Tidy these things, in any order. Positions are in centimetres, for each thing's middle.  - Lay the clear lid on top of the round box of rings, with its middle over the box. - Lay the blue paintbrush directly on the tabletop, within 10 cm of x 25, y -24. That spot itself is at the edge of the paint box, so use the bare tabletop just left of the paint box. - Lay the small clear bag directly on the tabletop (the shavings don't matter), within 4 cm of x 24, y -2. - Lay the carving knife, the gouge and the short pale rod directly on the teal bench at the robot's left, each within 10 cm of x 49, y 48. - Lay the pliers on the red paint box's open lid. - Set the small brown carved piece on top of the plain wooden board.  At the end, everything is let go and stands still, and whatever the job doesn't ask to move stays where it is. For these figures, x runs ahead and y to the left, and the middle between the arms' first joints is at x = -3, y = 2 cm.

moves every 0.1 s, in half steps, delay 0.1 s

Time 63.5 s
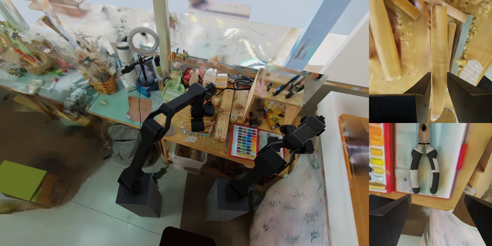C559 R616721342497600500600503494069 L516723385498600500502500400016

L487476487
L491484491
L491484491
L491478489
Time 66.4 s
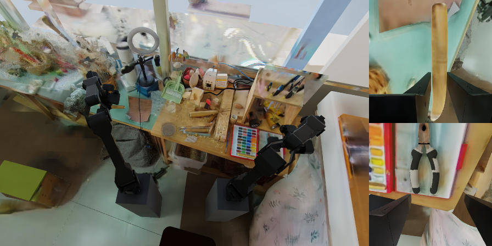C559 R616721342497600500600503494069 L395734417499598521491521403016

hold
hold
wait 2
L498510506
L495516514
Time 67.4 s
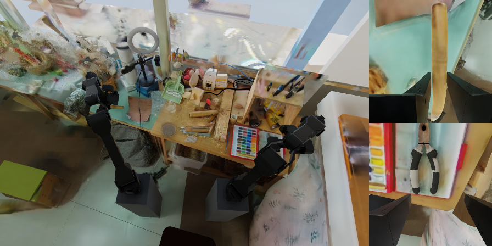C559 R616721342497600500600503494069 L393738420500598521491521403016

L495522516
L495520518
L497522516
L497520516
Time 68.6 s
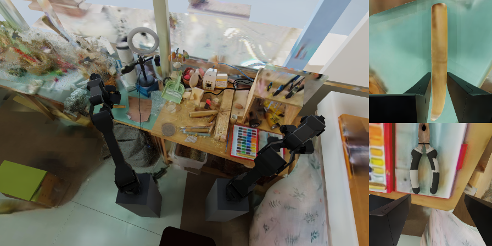C559 R616721342497600500600503494069 L391751430500598521491521403016

L500522502
L500516500
L500508500
L502504500
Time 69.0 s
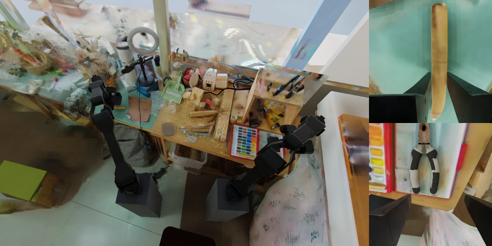C559 R616721342497600500600503494069 L391755431500598521491521403016

L500500498500500502514
L500500500502500502514
L500500500502500500513
hold
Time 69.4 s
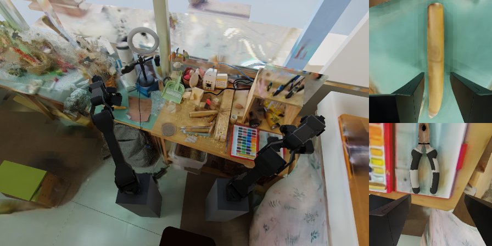C559 R616721342497600500600503494069 L391755431499598521491521403030

hold
hold
hold
hold
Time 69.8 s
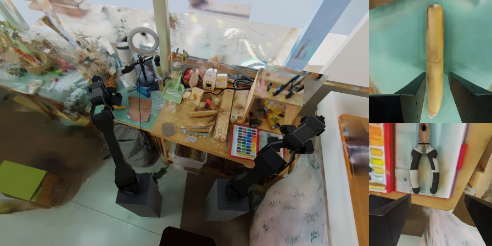C559 R616721342497600500600503494069 L392755431500598521491521403029

L500488500
L500476498
L498470500
L500472496
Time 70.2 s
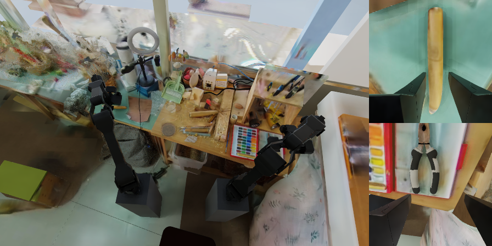C559 R616721342497600500600503494069 L391752431500598521491521403029

L501472492
L505472488
L503480492
L505482490498500500505
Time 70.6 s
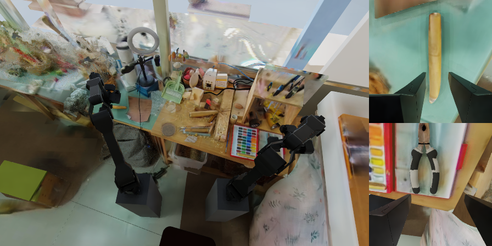C559 R616721342497600500600503494069 L392747429500598522491521403029

L505480486498500500505
L505476484
L505474484
L507474481
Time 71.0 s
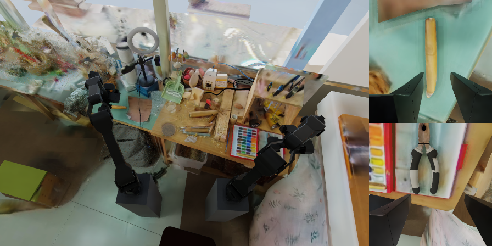C559 R616721342497600500600503494069 L393743427499598521491521403034

L507476481
L507476483500500500506
L505476484500500500506
L505474484
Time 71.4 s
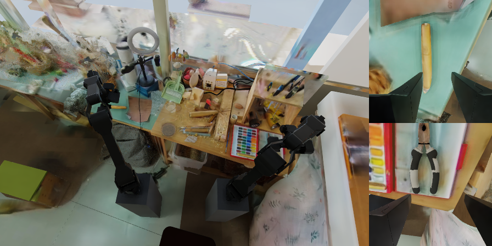C559 R616721342497600500600503494069 L394738424499598521491521403038

L507476483
L505476484
L507476483
L505474484500500500506
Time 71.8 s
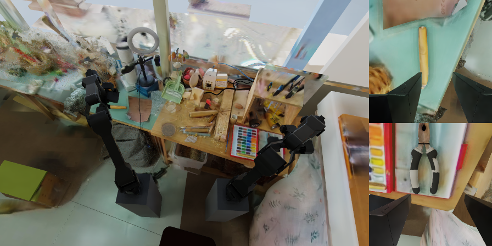C559 R616721342497600500600503494069 L395733420499598521491521403039

L507476481500500500506
L505478484
L503488492
L502496496
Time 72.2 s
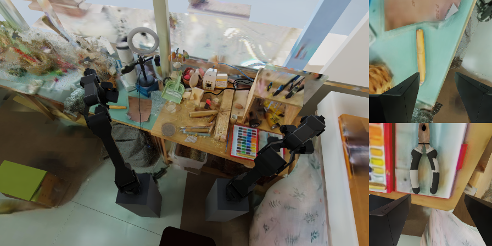C559 R616721342497600500600503494069 L396728417499598521492521403045

hold
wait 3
L508500503
L535500511498502498500
L570500519498502496500
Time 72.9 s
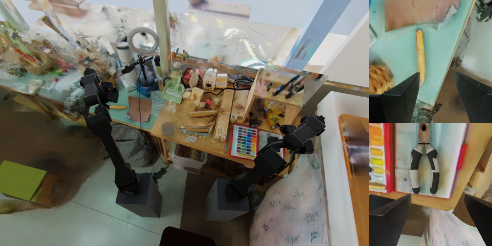C559 R616721342497600500600503494069 L397728417499598521491521403045

L606500524496500494500
L638500524494500494500
L662496520492500495500
L683496508490500495500
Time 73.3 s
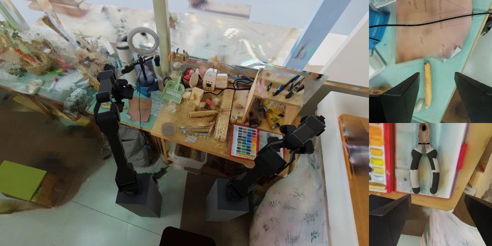C559 R616721342497600500600503494069 L420728422503599517491517402045

L696496491490500495500
L704498472490500497500
L703498452488500499500
L698496435488498501500
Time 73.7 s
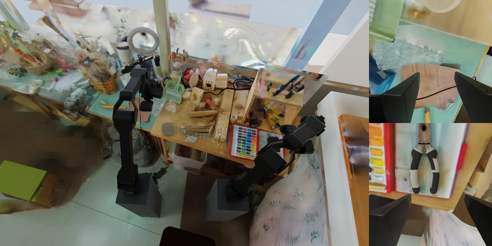C559 R616721342497600500600503494069 L460727419505599509491510401045

L686494420490500503500
L670496409492500505500
L649494400494500504500
L627496400494498504500
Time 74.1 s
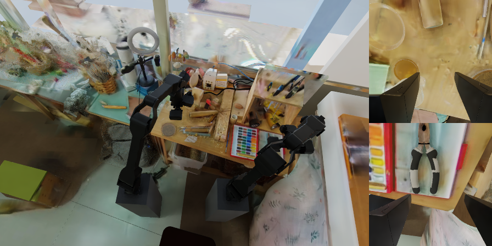C559 R616721342497600500600503494069 L497726401503600503490503401045

L603496408496498504500
L578496422496500504500
L554496440
L531496466500500502500
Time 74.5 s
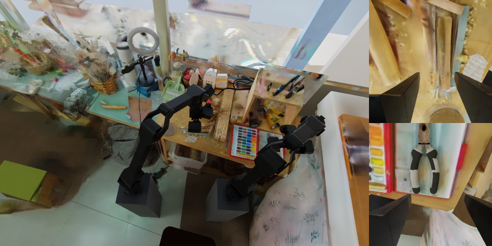C559 R616721342497600500600503494069 L516725384499600500490500400045

L511502487
hold
hold
hold
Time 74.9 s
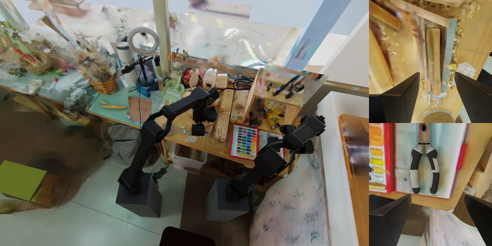C559 R616721342497600500600503494069 L518725381498600500491500400045

hold
L500510500500496500491
L500518500500494500491
L500524500498494500492
L500524502498494500492
L500524502
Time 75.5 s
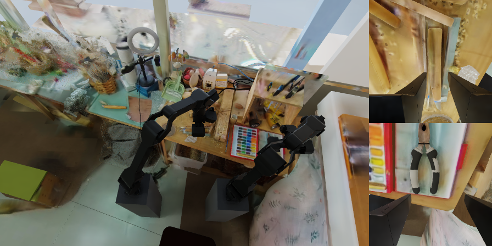C559 R616721342497600500600503494069 L518729381498600500494499400027

L500526502
L500524498
L500520500
L500518500
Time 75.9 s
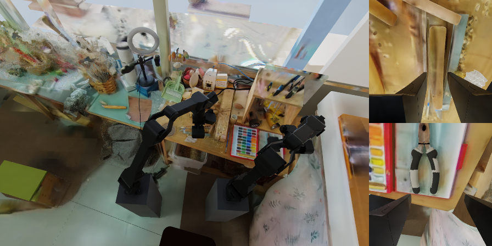C559 R616721342497600500600503494069 L518733381498600499495499400027

L500514500
L500506500
hold
L500500502500500500474
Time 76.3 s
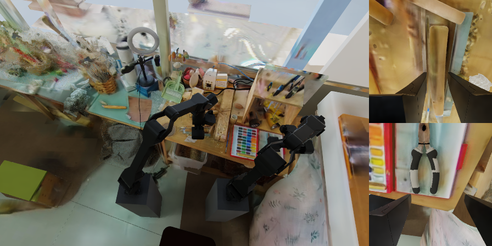C559 R616721342497600500600503494069 L518736381498600499495499400027

L500500502500500500474
L500500500500500500485
L500500500502500500485
L500500500500500500485
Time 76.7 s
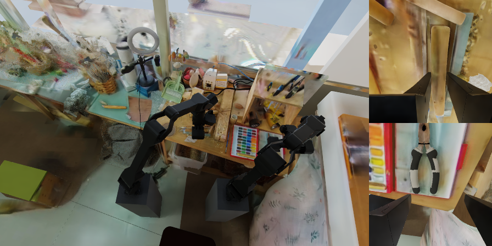C559 R616721342497600500600503494069 L518736381498600499495499400016

L498488498
L500474500
L500478500
L496476498
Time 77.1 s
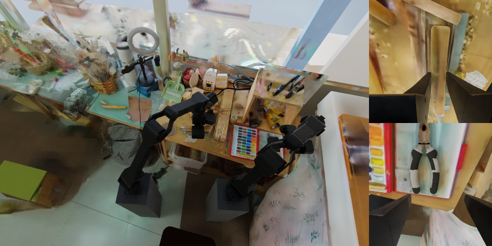C559 R616721342497600500600503494069 L518733381498600499495499400016

L492476495
L490474495
L494484496
L492484495
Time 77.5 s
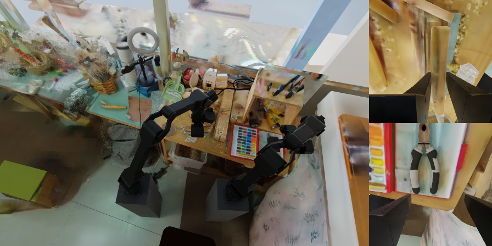C559 R616721342497600500600503494069 L517728380498600499495499400016

L489478493
L487474491
L492482495
L490484495
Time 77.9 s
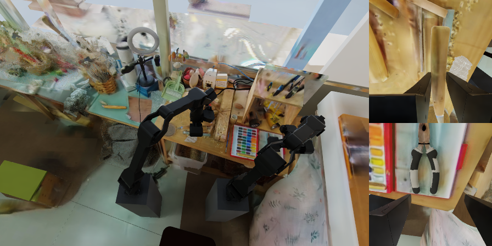C559 R616721342497600500600503494069 L515724379498600499495499400016

L489478493
L487476491
L491482493
L489482493
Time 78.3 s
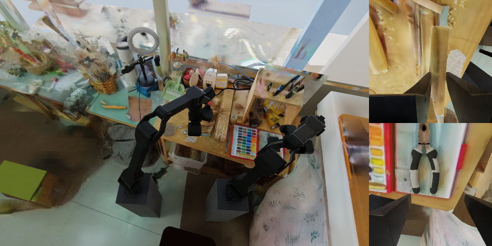C559 R616721342497600500600503494069 L513720378498600499495499400016

L487480493
L487476493
L492486495
L498496498
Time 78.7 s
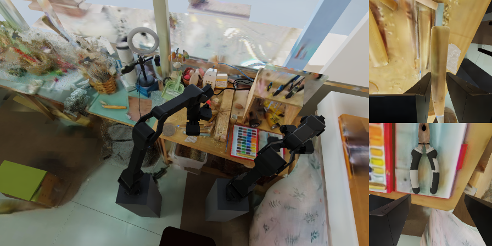C559 R616721342497600500600503494069 L511716376498600499495499400016

hold
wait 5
L494500506
L482504523
L464506549
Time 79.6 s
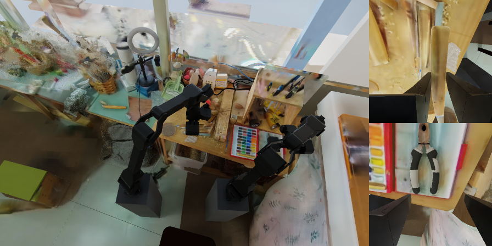C559 R616721342497600500600503494069 L510716377498600499495499400016

L443510573
L422512588502502500490
L399516600
L376520604502502500490
